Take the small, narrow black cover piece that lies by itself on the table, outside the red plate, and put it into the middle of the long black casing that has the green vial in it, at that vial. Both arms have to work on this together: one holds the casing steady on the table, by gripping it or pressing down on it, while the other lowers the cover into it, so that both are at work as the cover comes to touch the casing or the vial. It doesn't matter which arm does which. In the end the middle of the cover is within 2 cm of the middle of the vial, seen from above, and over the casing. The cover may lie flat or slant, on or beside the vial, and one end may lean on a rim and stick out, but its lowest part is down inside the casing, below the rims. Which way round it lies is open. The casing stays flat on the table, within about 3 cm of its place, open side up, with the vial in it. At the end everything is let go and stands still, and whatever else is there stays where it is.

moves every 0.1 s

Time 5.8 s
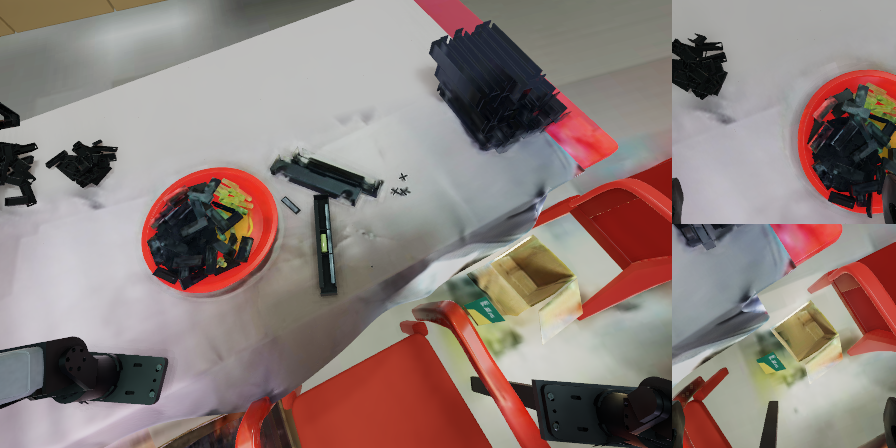C566 R612565299502591541600501492098 L391564316505589545600497494098

R491505498501499500477 L509506500499497500460
R482509496503499500477 L518511501499494500460
R473513493505499500490 L528517502499490499460
R468510489508499500500 L530518501499486500473
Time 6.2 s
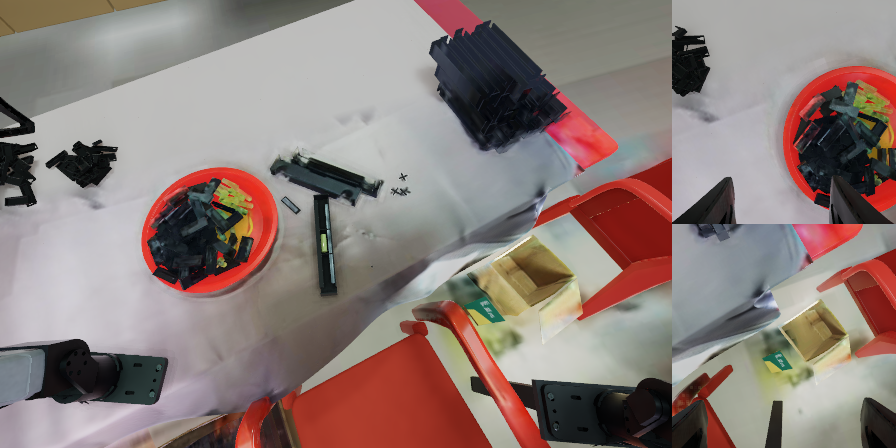C566 R605570298500591542600502497076 L399570316505590542600496495041

R472508489507501500500 L525515500499485500484
R473510490506502500500 L524516501500484500500
R472513492506503500500 L526517502501483500500
R469515490506503500500 L529520502500484500500
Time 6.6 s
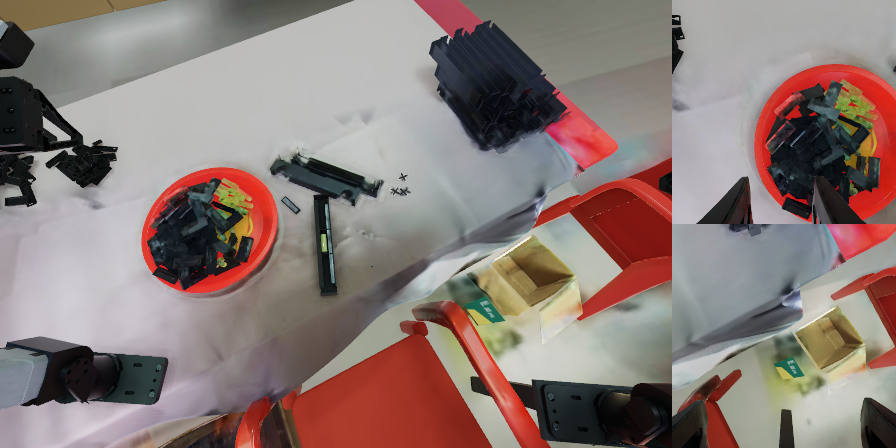C566 R593575295498589546600502502076 L410576316501591540600497505032

R481509492505504500500 L519513502501486500500
R482508493505505500500 L519516504500485500500
R478510494507504500500 L523520505500485500500
R471514492507503500500 L530525505499485500500
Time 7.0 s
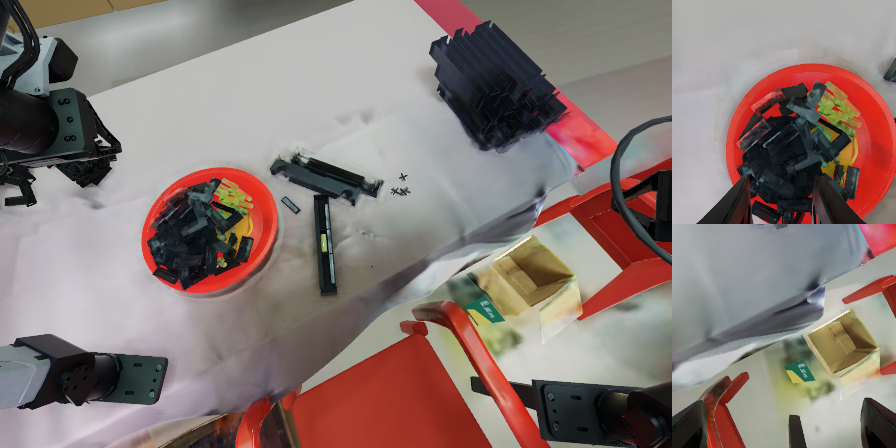C566 R583581291496587549600501505076 L419582316498592539599496515032

R482509494506505500500 L520519504499487501500
R483508496506506500500 L521518504500487501500
R479510496507505500500 L524520505501487501500
R473513494508504501500 L531525505500487500500
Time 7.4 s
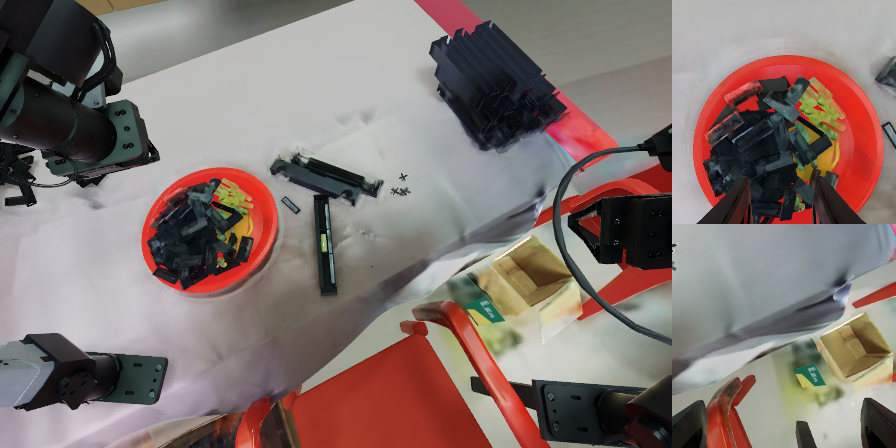C566 R574586289496586551600500507076 L428588317494593537597497524032

R483508496507506501500 L521520504500488501500
R484508497507506501500 L521520504500488500500
R479509497508505501500 L525520505501487500500
R472514495508504501500 L532525505501487500500
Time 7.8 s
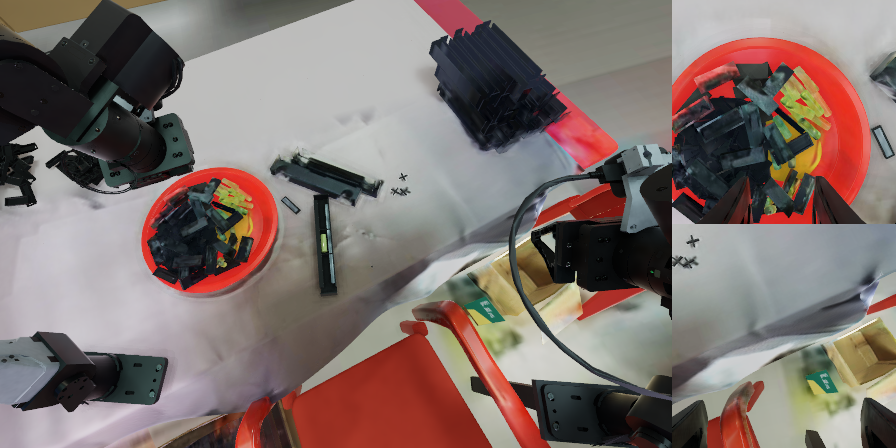C566 R564591286495583555600501509076 L436596317490594533594499533032

R482510498506505501500 L524518505501489500500
R482511499506506501500 L524515507502489499500
R478512498507505501500 L528514509503488499500
R471517496507503500500 L536519509503488499500
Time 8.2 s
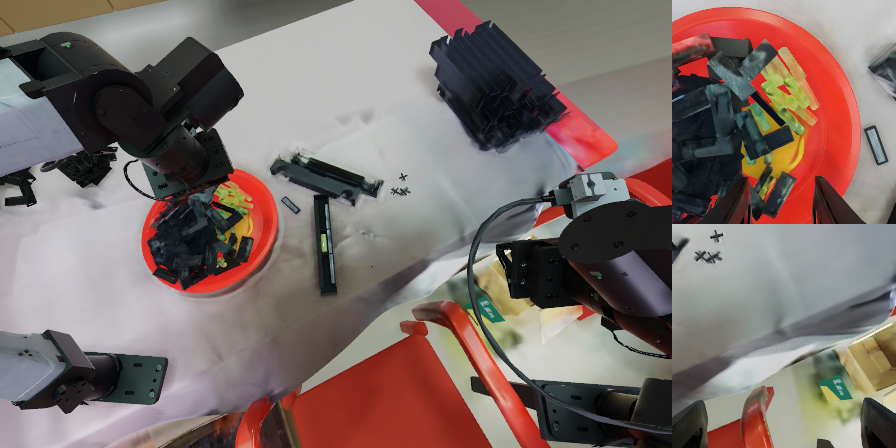C566 R555596283494581558600500510076 L444605317485595528591502542032

R481512498506504500500 L528513508504490499500
R481511499507504501500 L527513509504489498500
R477512498508504502500 L529514510504489498500
R471517496508503501500 L535521510503488498500
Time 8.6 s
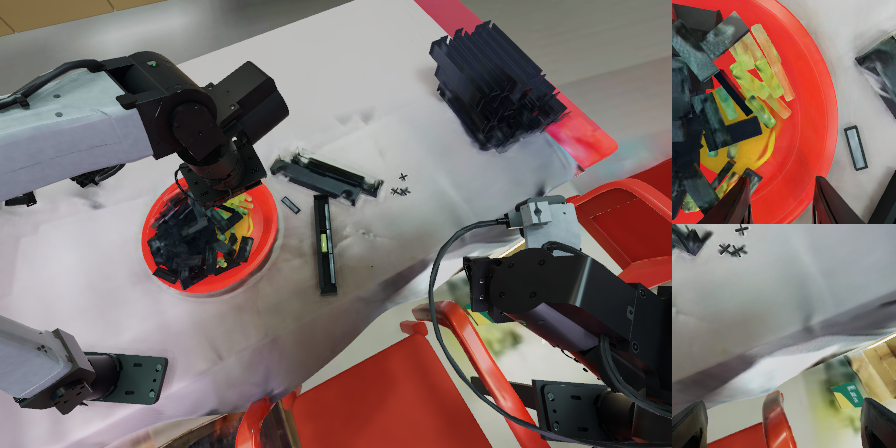C566 R546602281493578562599500511076 L453612318482595526587502550032

R481512498506503500500 L527517507503491498500
R480511498507503501500 L525516507503490498500
R475512498508503502500 L526514508503489497500
R469518495508502501500 L530520508502489498500
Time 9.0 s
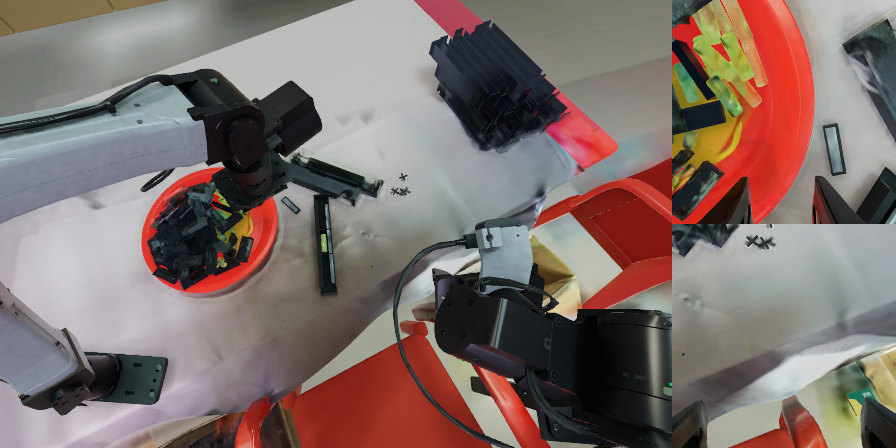C566 R537608279492576565599500512076 L460619319480595524581502558032

R481512498506503500500 L521515505502491499500
R480510499507502501500 L520515504501491498500
R475508499509501503500 L521514505501490497500
R474509498508500502500 L521515504501491498500
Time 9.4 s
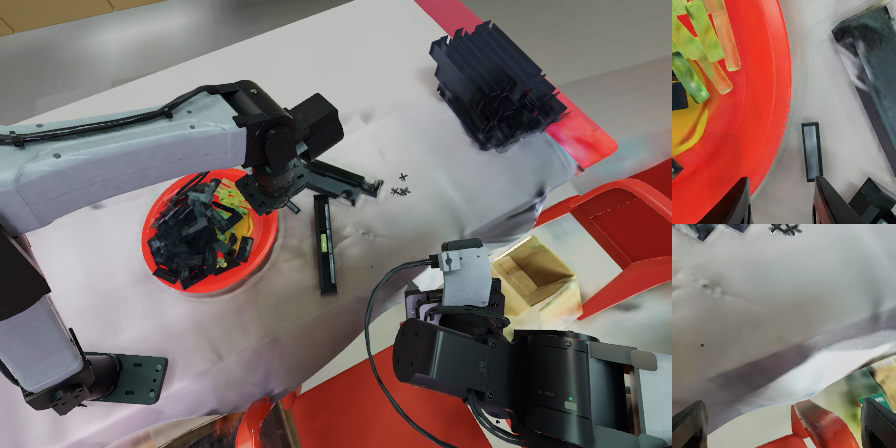C566 R529615276492574567599498513076 L465625320479595523576501565032

R477507499508501502500 L518516501500492498500
R478502501508501503500 L516513500500494498500
R478500501508501504500 L514510501500495498500
R480495502507501504500 L513508501500496498500
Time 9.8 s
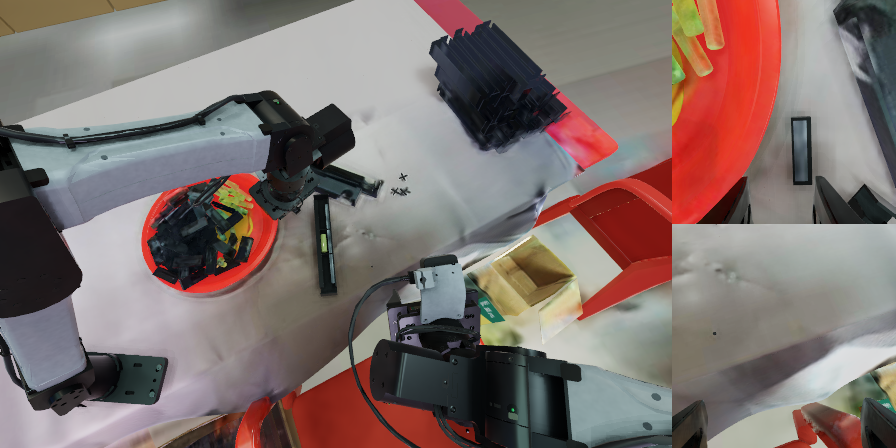C566 R525620275493572569599496515076 L468629320478595521572502569032

R481493503507501505500 L511506501
R481492503506501505500 L510504500
R482492503506501504500 L509503501
R483492503505501504500 L509503501
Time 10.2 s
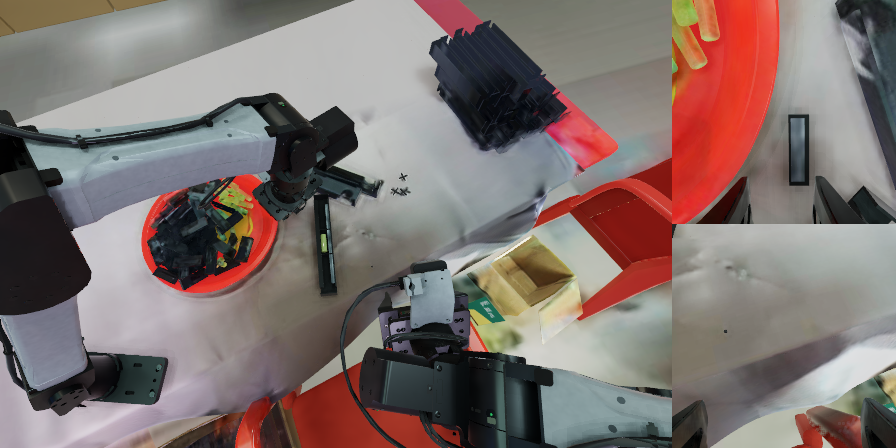C566 R522622274493570571599495515076 L469630320477595520570502571032

R483491503505501505500 L509503501
R484491503505501505500 L509503501
R484492503505501505500 L509502501
R486491503504502505500 L509501501
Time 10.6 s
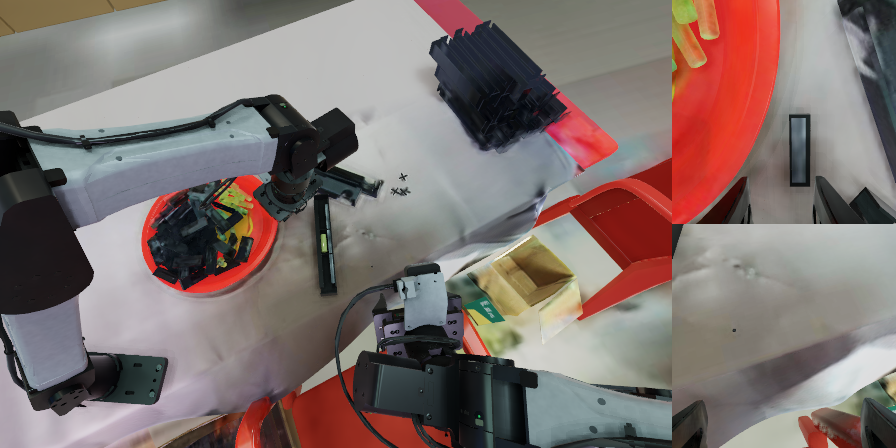C566 R520623274492569572599495516076 L469631320477595520570502571032

R487490503504502505500 L508501501
R488488504504502505500 L508501501
R490489503504501504500 L508501501
R490489503504501504500 L508501501
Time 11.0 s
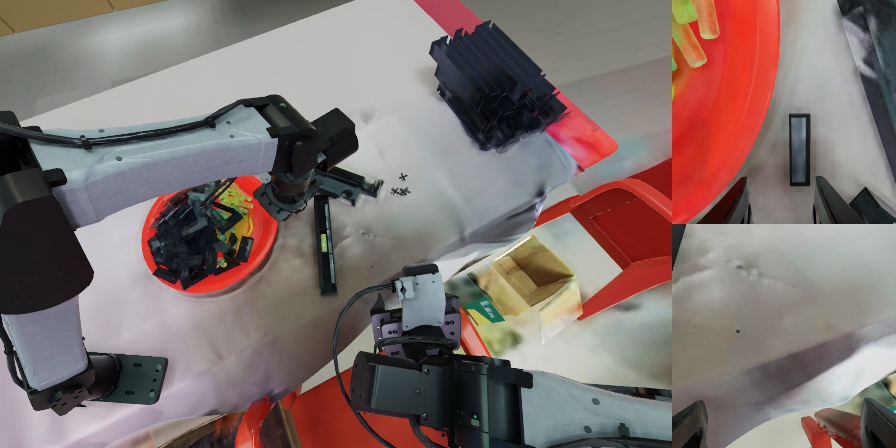C566 R520623274492569572599496515076 L469631320477595520570502571032

R490489503504501504500 L508501501
R491489504504501504500 L507501501
R491489504504501504500 L506501501
R491489504504501504500 L506501501
R491489504504501504500 L505501501
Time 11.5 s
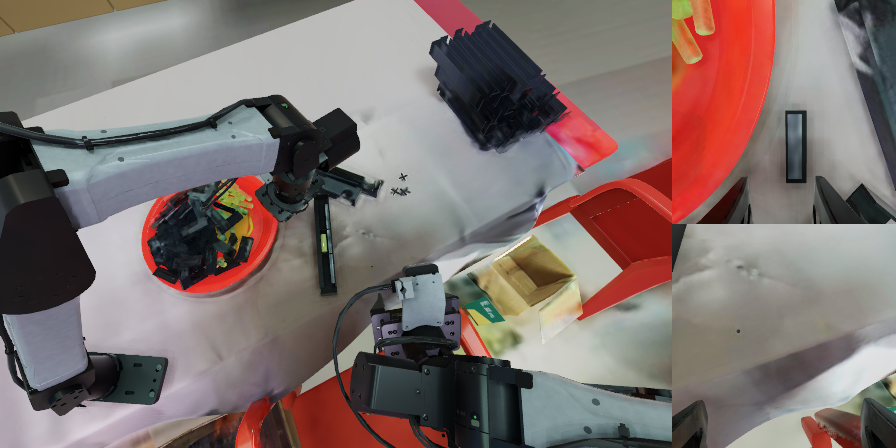C566 R520623274492569572599496515076 L469631320478595520570502571032

R491489504504501503500 L505501501
R492490503503501503500 L505501501
R494494502502501502500 L505501501
R496497501 L505501501
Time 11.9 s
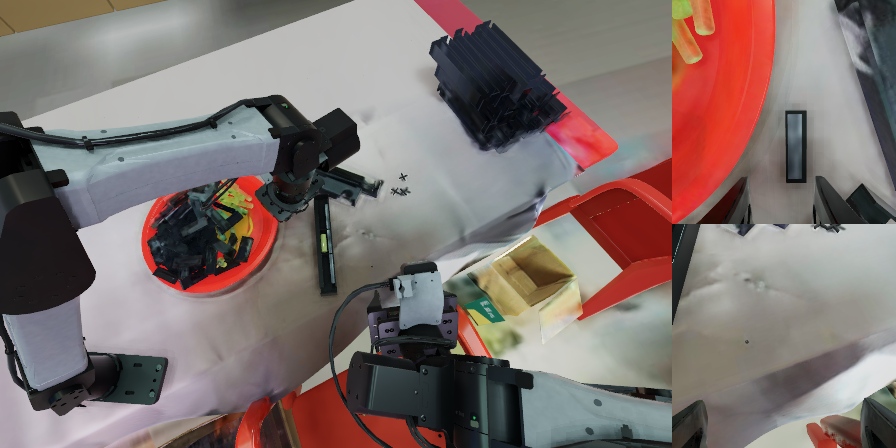C566 R518621275491567574599498514076 L469631320478595520570502571032

R496497500 L505501501
R497497500 L505501501
R497497500 L505501501
R498497501 L504501501
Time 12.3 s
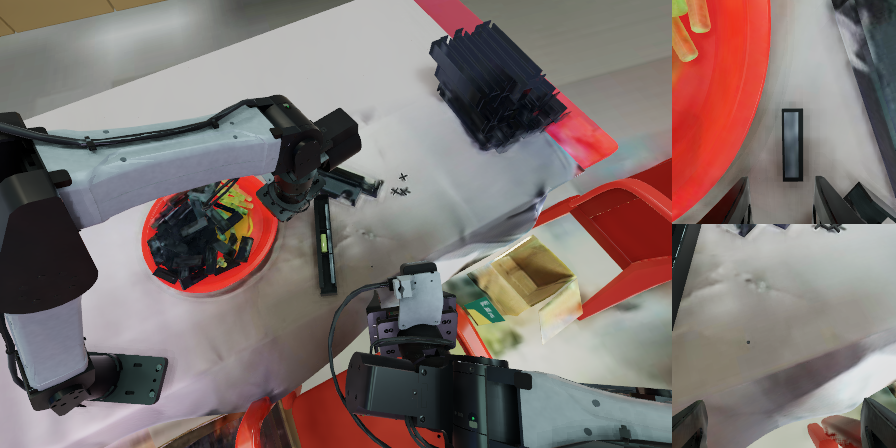C566 R518621275491567574599498514076 L470631320478595520570501571032

R498497501 L503501500
R497497501 L501500500
R498497501
R498497501
R497497501
R497497501
R497497501
R498497501 L501503500
R498497501 L501506500
R498498500 L501507500
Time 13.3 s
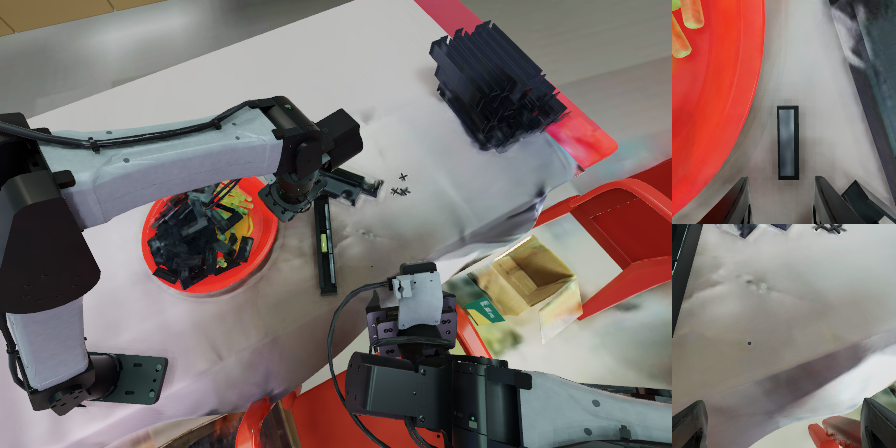C566 R518621275491567574599499514076 L471631320479596520570501571032

R498498500 L499509499
R498498500 L498511498
L498511497
L496513496
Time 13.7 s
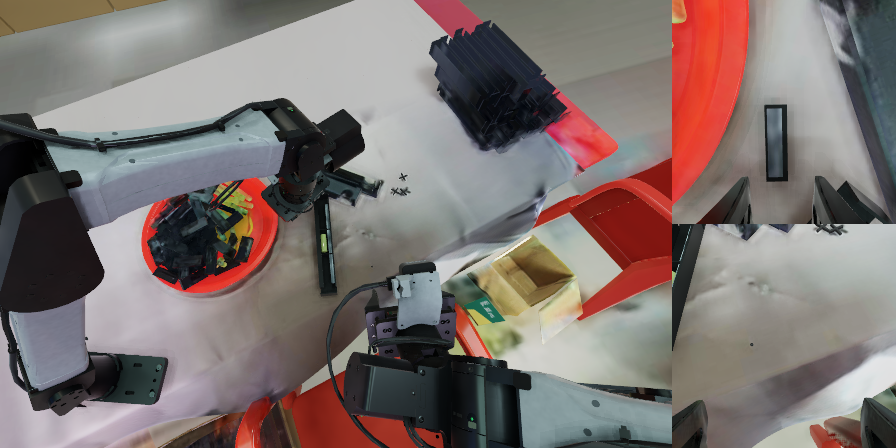C566 R517621275490567574599499514076 L472632321480596522570499571032

L495515495498500503500
L494515495498500503500
L493516494498500503500
L493516494498500503500
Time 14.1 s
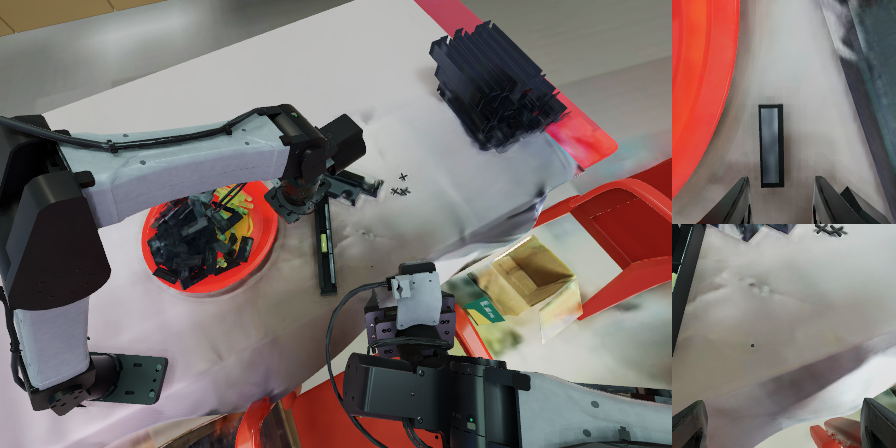C566 R517620275491566574599499514076 L473635321480596522570499571032

L492515494498500503500
L492516495498500503500
L492516495498500503500
L492515495498500503500
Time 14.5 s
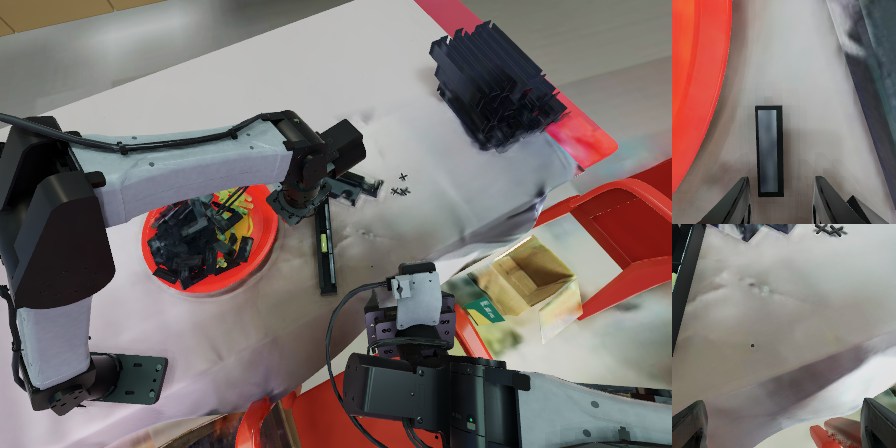C566 R517620275491566574599499514076 L473637321480596522570499571032

L492515494498500503500
L492516494498500503500
L492515494498500503500
L492516494498500503500
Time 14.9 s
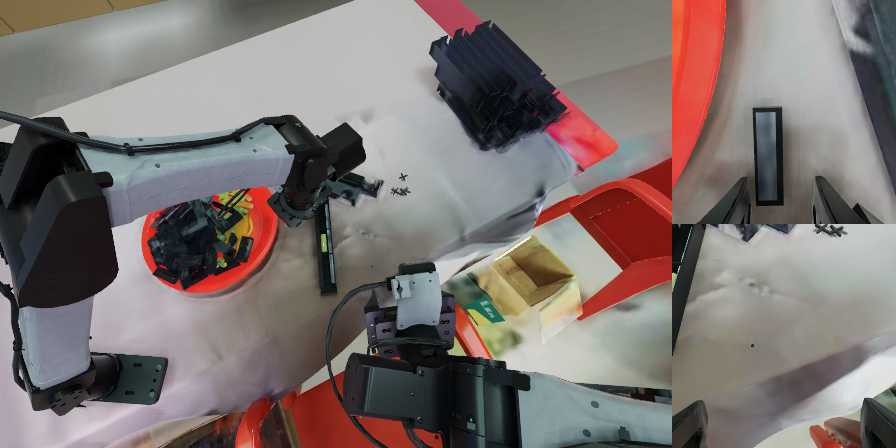C566 R517620275491566574599499514076 L473639321480596522570498571032

L500500500500500500500
hold
L500500500
hold
L500500500500500500475
L500500500500500500475
L500500500500500500489
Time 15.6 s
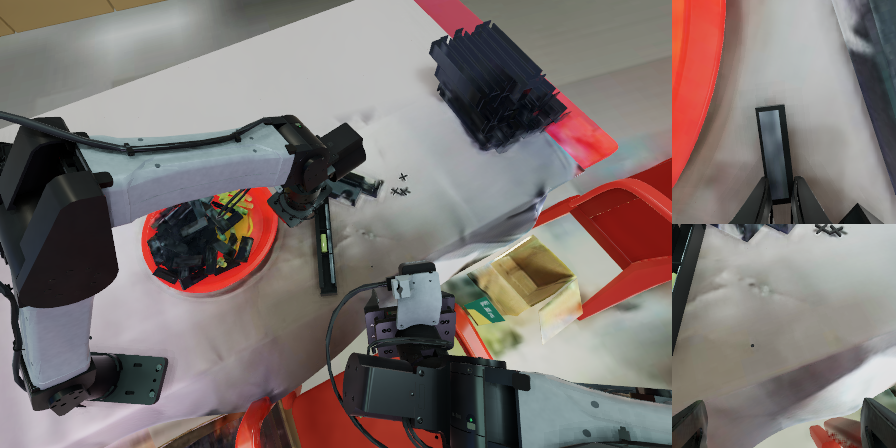C566 R517620275491566574599499514076 L473639321480596522570498571012

L500500500500500500495
L500500500500500500495
L500500500500500500495
L500496500
L500491500
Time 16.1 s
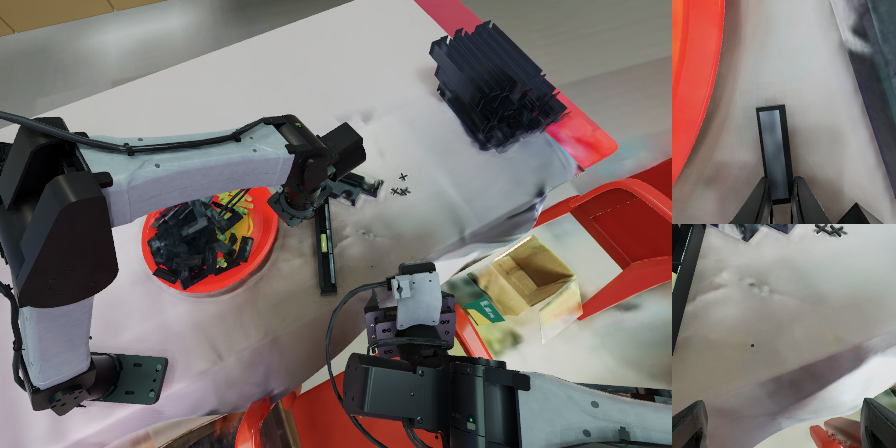C566 R517620275491566574599499514076 L473639321480596522570498571012

R495500499 L502483500498504499490
R489500497 L501476497496508498490
R479499495 L504467494493514496490
R472499494 L506458491491519495490
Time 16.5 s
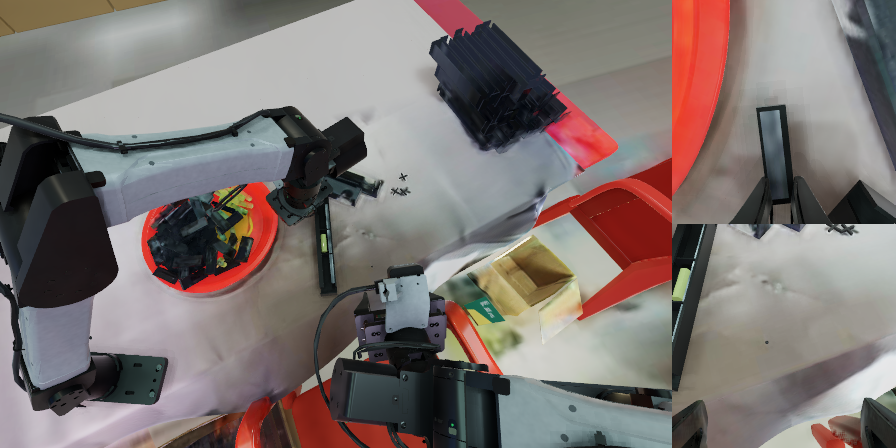C566 R512620273491567574599497514076 L473635319481597516575504566012

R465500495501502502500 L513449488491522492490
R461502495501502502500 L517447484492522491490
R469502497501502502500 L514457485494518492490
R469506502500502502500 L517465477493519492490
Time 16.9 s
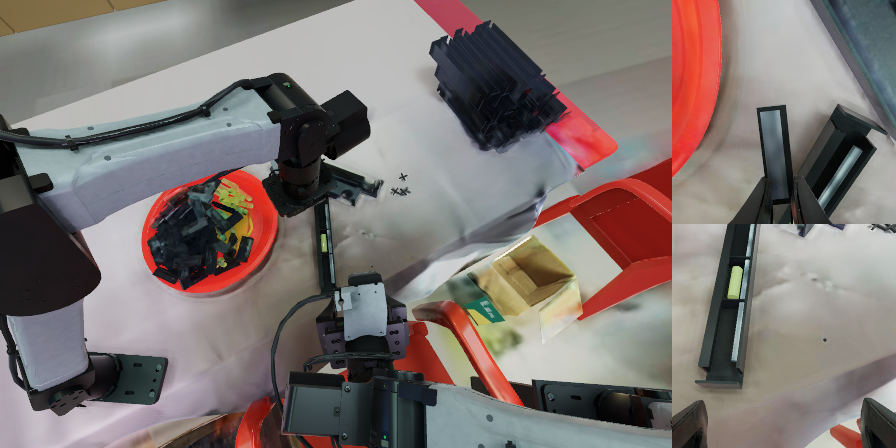C566 R500621272491566574599498514076 L478624315488599510586505551006

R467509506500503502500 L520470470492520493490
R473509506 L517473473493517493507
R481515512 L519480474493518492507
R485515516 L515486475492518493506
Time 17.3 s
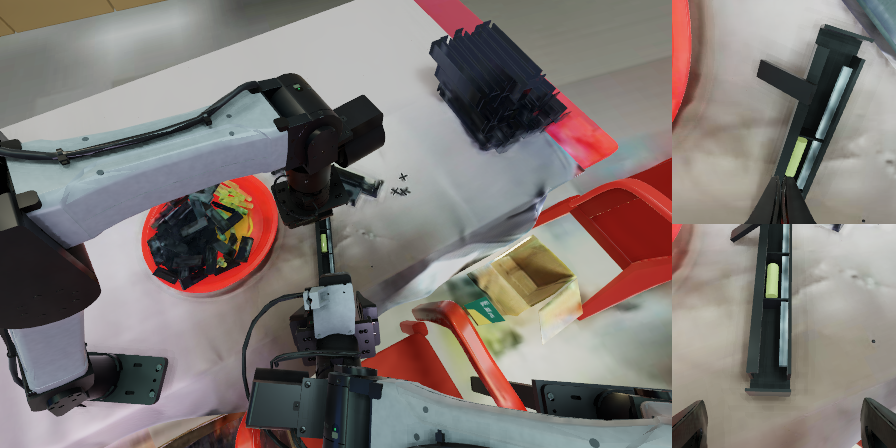C566 R490625273491566574599499513076 L484622306493600502593506535003

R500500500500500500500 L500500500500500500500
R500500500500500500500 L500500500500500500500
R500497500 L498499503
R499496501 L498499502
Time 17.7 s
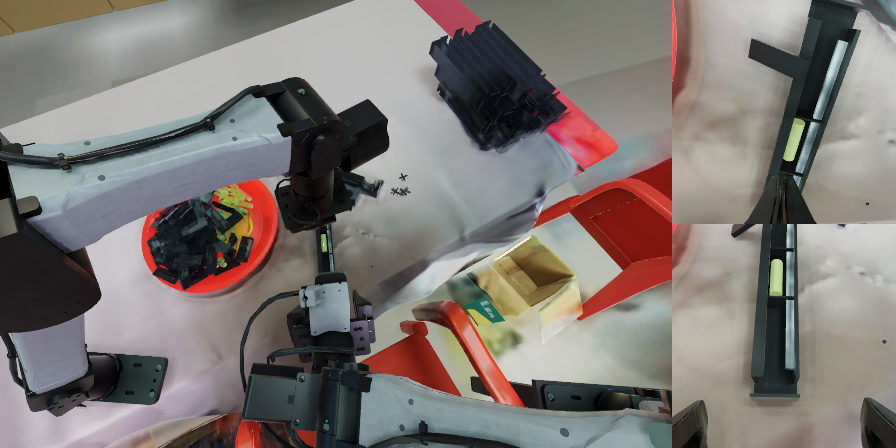C566 R490627273492566574599498512076 L485622304494600500594506533003

R500496501 L498499503
R499496501 L497499505501505500525
R499496501 L497499506501510500525
R500496501 L496499507501517500511
